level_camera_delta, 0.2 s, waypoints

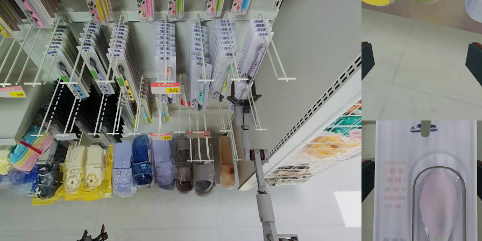R 252 717 599, -4 -48 88, 100 1 5, 78. L -456 1226 65, -20 68 71, 96 1 26, 78. Base. Camera 1362, -1 87 49, 100 2 0

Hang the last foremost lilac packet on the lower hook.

R502497500500500500501 L500500500 B500500500
